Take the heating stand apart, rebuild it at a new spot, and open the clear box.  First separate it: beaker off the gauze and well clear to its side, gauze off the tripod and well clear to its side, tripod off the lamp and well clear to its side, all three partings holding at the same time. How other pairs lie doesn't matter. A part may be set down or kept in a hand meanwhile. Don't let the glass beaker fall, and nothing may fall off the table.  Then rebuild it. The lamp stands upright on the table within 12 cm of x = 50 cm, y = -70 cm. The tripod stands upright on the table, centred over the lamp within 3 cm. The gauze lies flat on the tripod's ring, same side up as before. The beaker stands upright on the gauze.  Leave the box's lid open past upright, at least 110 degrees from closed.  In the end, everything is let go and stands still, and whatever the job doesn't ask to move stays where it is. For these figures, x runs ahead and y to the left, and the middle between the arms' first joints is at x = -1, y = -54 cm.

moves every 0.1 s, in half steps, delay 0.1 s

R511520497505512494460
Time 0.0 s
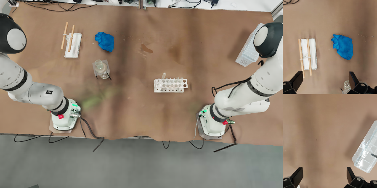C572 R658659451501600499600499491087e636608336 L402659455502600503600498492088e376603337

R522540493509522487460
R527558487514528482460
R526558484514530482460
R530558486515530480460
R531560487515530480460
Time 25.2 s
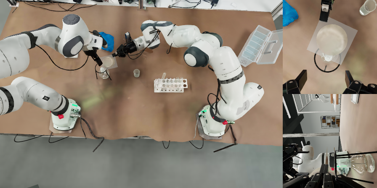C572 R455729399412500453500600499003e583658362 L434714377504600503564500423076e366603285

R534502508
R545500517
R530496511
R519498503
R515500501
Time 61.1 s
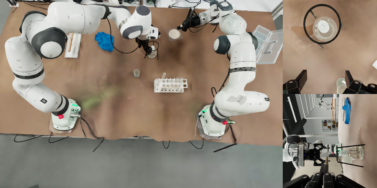C572 R572726456410499456500600500003e636675382 L509730405503600503563500423075e409618350

R437504470 L469520437
R442504468 L470526440
R440506467 L471532442
R465502480 L482520464
R470502484 L486518470
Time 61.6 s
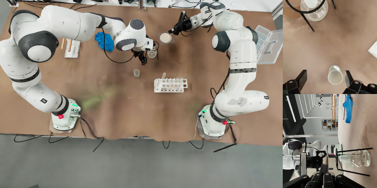C572 R556728448410500456500600500003e628664381 L502736390504600503563500423075e405613343

R473500486 L484518469
R461502480 L482526461
R473500486 L489514478
R489498495 L490508488
R499498497 L489510486
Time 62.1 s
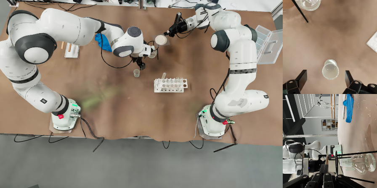C572 R548728444410500456500600500003e625661380 L499740384504600503563499423075e404611341

R494500495 L488514480
R489500495 L490510484
R493498496 L492506489
R495498497 L492508489
R495498497 L492510485
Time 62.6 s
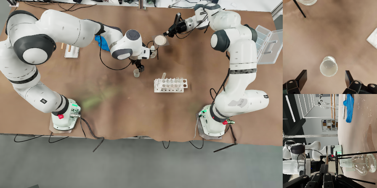C572 R547728444410500456500600500003e624660379 L497742381504600503563500423075e403611340

R493500496 L492508485
R496498495 L493504492
L495500497
hold
hold
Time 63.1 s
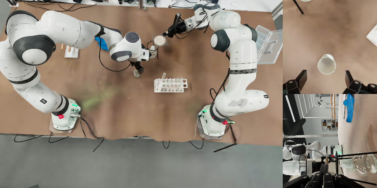C572 R546728443410500456500600500003e624659379 L497744379504600503563500423075e403610340

hold
hold
hold
hold
hold
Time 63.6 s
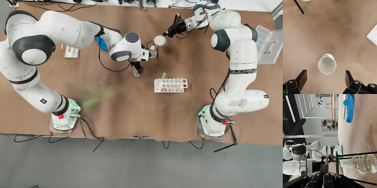C572 R546728443410500456500600500003e623659379 L496744379504600503563500423075e403611340

hold
R478502491 L500512500
R458504481 L502524501
R444506473 L504536502
R451506477 L503534504
R466504483 L503524504
R482514491 L505522503
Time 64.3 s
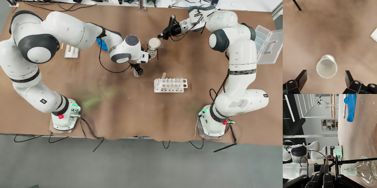C572 R535729438410500456500600500003e620657378 L496750379504600503563499423075e406613343

R493520496 L505526503
R497522501 L505528503
R497512501 L503516504
R499504502 L503510504
R499502502 L502512501
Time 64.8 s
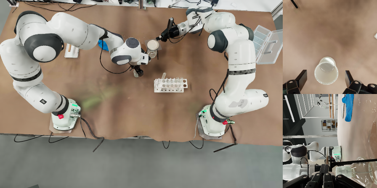C572 R534733437410500456500600500003e619658378 L496755379504600503563499423075e408615345

R500506500 L502518501
R500508500 L503518504
R500508500 L503516504
R499504502 L504512502
L504506502
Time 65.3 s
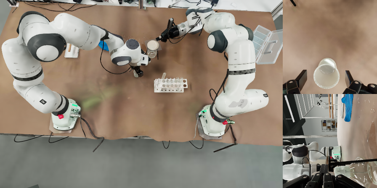C572 R534734437410500456500600500003e619659378 L496758379504600503563499423075e409616346

L503502504
hold
hold
hold
hold
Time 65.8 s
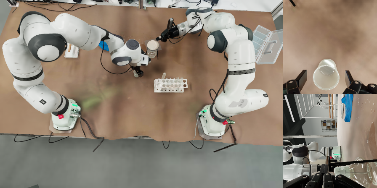C572 R533734437410500456500600500003e619659378 L496759379504600503563500423075e410617346

R501502498500500500533 L502502501502500501460
R501502498500500500533 L500502500502500501460
R501500498500500500531 L501500498500498500460
R502500501500500500522 L500500500500498500460
R502500501500500500513 L500500500500500500460
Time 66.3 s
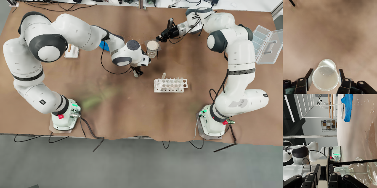C572 R533734437410500456500600500027e619659379 L497759379504600503564500423050e410617346

L500500500500500500460
R522500509 L502478501500500500460
R542500519 L501454503500500500460
R562496527 L506432510
R564496528 L509432518
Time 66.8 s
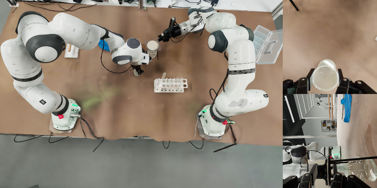C572 R539734440410500457500600500036e621660379 L497753380504600504564501423047e408615344

R560488528 L518440527
R555478528 L520444531
R554468526 L523442530
R554466526 L521440529
R553464525 L521442529
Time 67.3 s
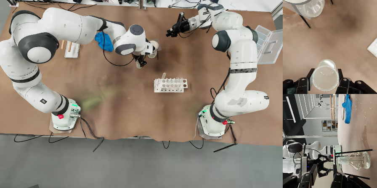C572 R555728448410500457500600500036e628664381 L502737388504600504564501423047e405613342

R553464525 L520442531
R538474517 L522444532
R526484511 L524444532
R507496504 L529458540
L534468547
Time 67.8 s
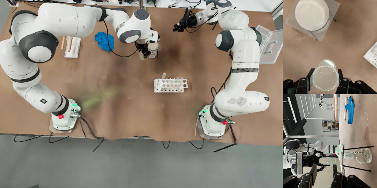C572 R565721452410500456500600500036e634665381 L508722397504600504564501423047e406614344

L540490554
L540500559
L541506557
L539504556
L526500533
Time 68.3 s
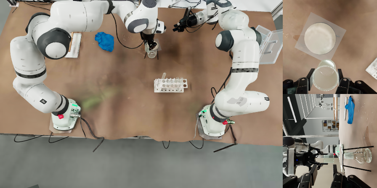C572 R565721452410500456500600500036e634665381 L518721411504600504564500423047e413623352

L522500527
L521498529
L523500534
L517504524
L514500516
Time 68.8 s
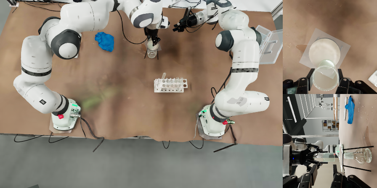C572 R565721452410500456500600500036e634665381 L524721420504600503564500423047e419632357

L511496514
L510498516
L509502514
L510500512
L510500512
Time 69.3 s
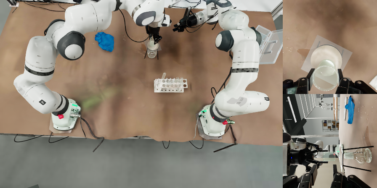C572 R565721452410500456500600500036e634665381 L526722423504600504564500423047e422637359

L509498514
L505500507
hold
hold
hold
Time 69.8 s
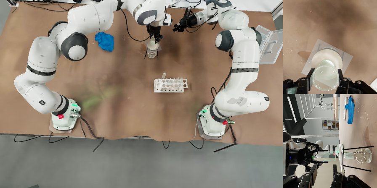C572 R565721452410500456500600500036e634665381 L528722425504600503564500423047e424640360

hold
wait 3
R500500500500500500540 L497508501
R500500500500500500540 L497514501
R500500500500500500540 L499518502
R500500500500500500540 L502516501
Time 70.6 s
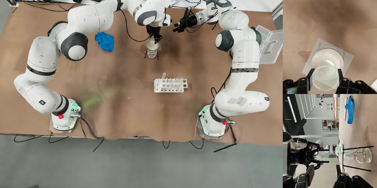C572 R565721452410500456500600500052e634665381 L527723425503600503564501423047e424640360

R500500500500500500531 L502514501
R500500500500500500523 L502514501
R500500500500500500514 L502514501
R500500500500500500505 L502510501
L501504503
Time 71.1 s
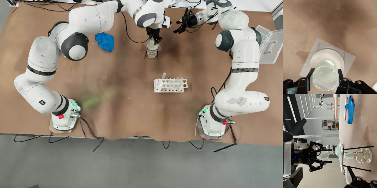C572 R565721452410500456500600500088e634665381 L527727425503600503564500423047e424640360

L501500503
hold
hold
hold
L503500499500500500540
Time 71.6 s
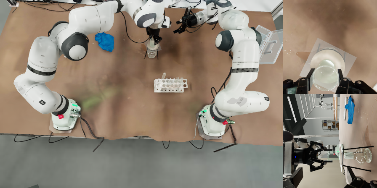C572 R565721452410500456500600500088e634665381 L527727425504600503564500423047e424640360

L503500499500500500540
L502476501500500500540
L500454500498500499533
L492422494497500501523
L486410488497500501514
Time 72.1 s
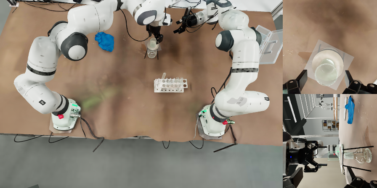C572 R565721452410500456500600500088e634665381 L527720426504600504564500423079e423638359

L476402481500500500505
L469402473
L473432475
L483462485
L497498496
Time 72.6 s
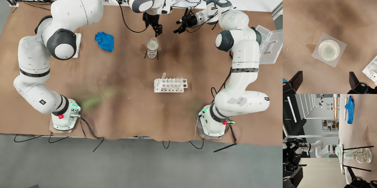C572 R565721452410500456500600500088e634665381 L522697421504600504564501423088e417628354

hold
hold
hold
hold
hold
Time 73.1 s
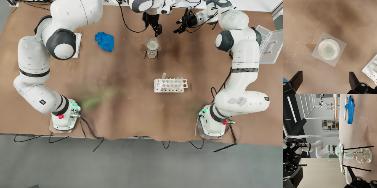C572 R565721452410500456500600500088e634665381 L522697421504600504564500423088e417628354

hold
hold
hold
hold
hold
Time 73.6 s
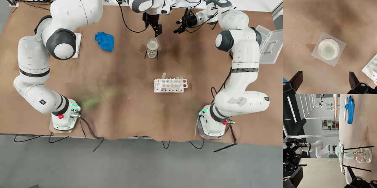C572 R565721452410500456500600500088e634665381 L522697421504600503564500423088e417628354

hold
hold
hold
hold
hold
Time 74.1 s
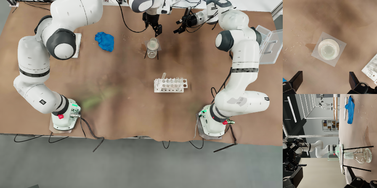C572 R565721452410500456500600500088e634665381 L522697421504600503564500423088e417628354

done
